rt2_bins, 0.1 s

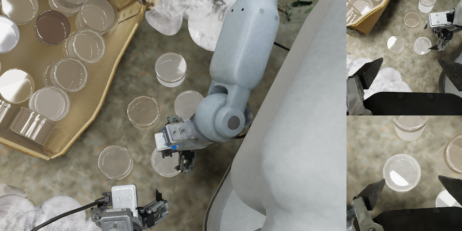R 203 75 87, 25 24 -94, 69 -72 0, 101. L 213 216 287, 28 -41 -87, -82 -58 0, 101. Camera 130 189 1067, 11 -20 -97, -87 -49 0

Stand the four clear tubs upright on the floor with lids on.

0 130 105 124 126 128 121 0 128 128 128 128 128 128 0
